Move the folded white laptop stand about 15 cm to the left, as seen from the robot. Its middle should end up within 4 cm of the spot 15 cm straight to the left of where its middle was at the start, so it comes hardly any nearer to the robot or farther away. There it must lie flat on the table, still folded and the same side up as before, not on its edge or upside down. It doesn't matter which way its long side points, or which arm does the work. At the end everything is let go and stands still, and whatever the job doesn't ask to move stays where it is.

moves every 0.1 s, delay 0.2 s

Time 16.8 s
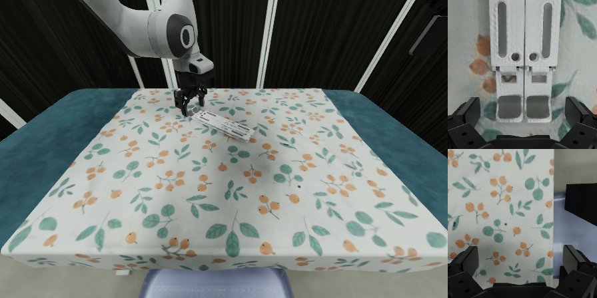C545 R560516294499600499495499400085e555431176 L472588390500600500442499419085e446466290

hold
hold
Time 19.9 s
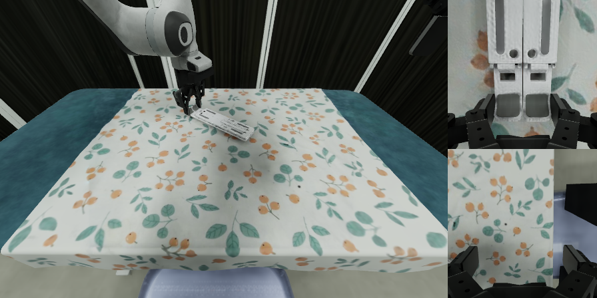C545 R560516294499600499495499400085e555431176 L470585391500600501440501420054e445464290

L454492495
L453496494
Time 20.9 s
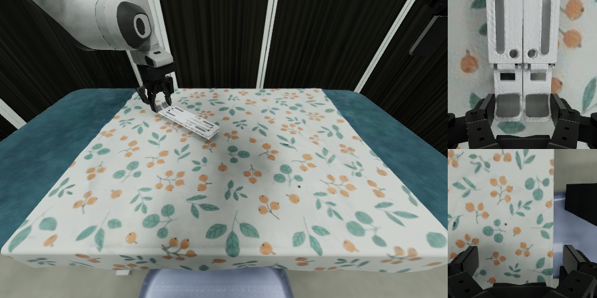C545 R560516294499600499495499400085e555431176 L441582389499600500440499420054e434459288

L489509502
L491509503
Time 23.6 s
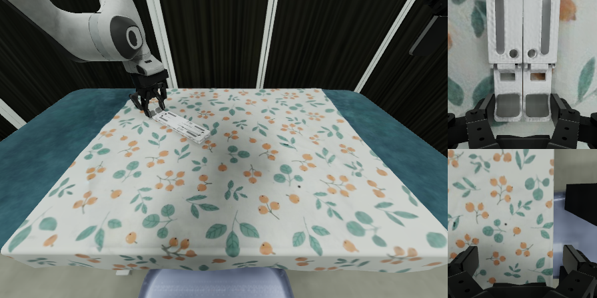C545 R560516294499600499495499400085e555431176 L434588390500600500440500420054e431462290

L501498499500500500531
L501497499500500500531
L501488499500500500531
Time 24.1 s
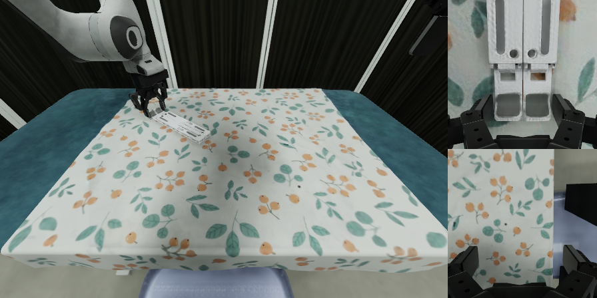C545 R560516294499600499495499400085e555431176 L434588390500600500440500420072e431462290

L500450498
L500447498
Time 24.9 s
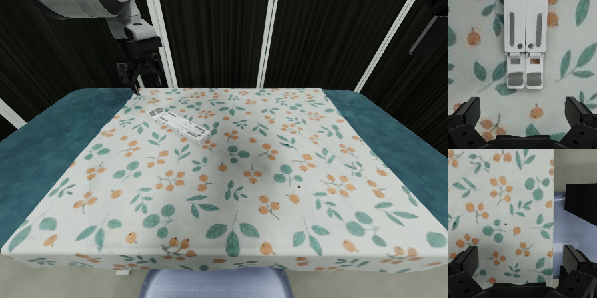C545 R560516294499600499495499400085e555431176 L434566391500600500440500420085e431452283

L500507496
L500505497
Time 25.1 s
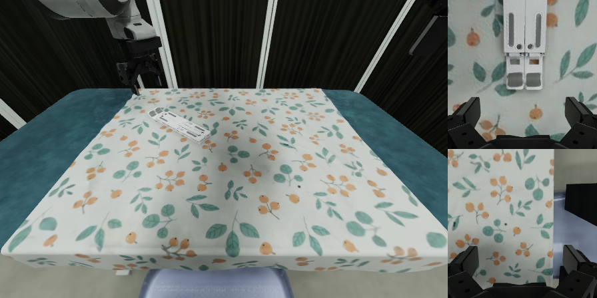C545 R560516294499600499495499400085e555431176 L434566390500600500440500420085e431452283

L500503500
L499501502
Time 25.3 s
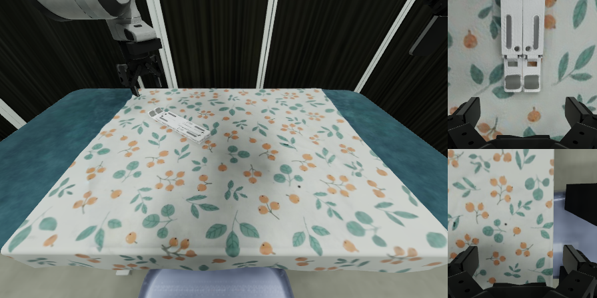C545 R560516294499600499495499400085e555431176 L434567390500600499440499420085e431452283

L499500502
L499500502
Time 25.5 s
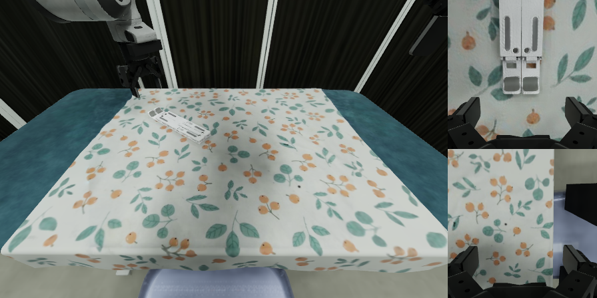C545 R560516294499600499495499400085e555431176 L434568389500600499440499420085e431452283

hold
hold
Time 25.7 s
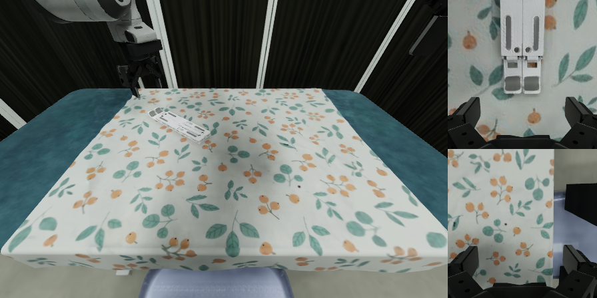C545 R560516294499600499495499400085e555431176 L434568390500600499440500420085e431452283

hold
hold
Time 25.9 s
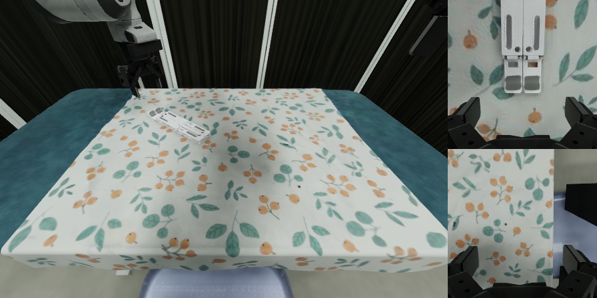C545 R560516294499600499495499400085e555431176 L434568390500600500440500420085e431452283

hold
hold
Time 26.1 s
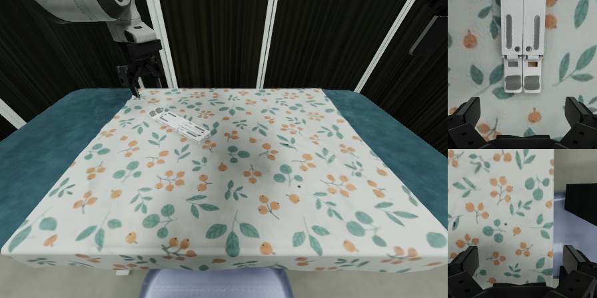C545 R560516294499600499495499400085e555431176 L434568390500600500440500420085e431452283

hold
hold
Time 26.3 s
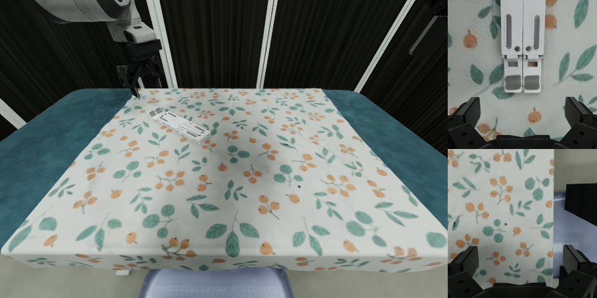C545 R560516294499600499495499400085e555431176 L434568390500600500440500420085e431452283

hold
hold
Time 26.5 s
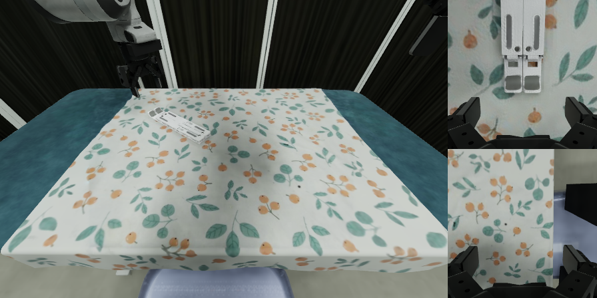C545 R560516294499600499495499400085e555431176 L434568390500600500440500420085e431452283

hold
hold
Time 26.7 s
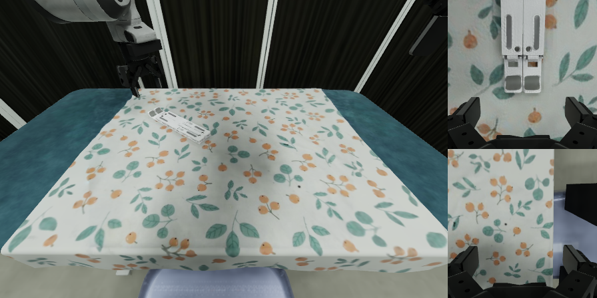C545 R560516294499600499495499400085e555431176 L434568390500600500440500420085e431452283

hold
hold
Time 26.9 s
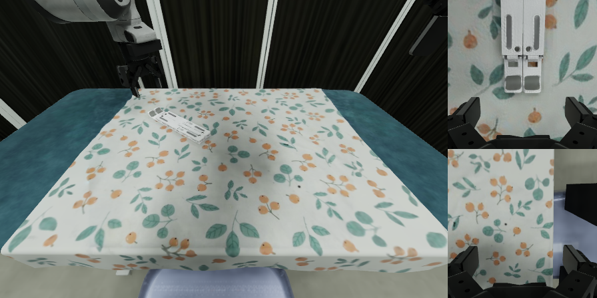C545 R560516294499600499495499400085e555431176 L434568390500600500440500420085e431452283

hold
hold
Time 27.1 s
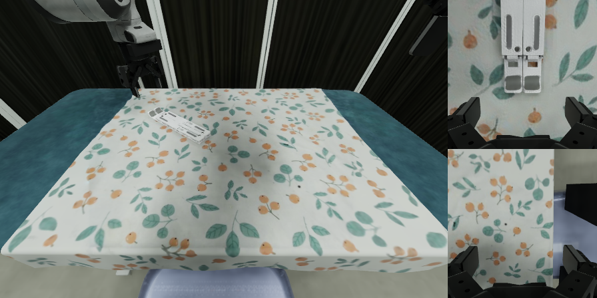C545 R560516294499600499495499400085e555431176 L434568390500600500440500420085e431452283

hold
hold
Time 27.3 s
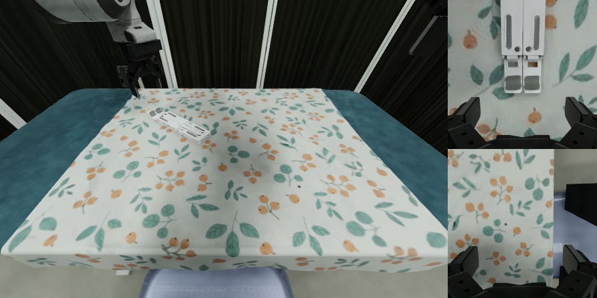C545 R560516294499600499495499400085e555431176 L434568390500600500440500420085e431452283

done
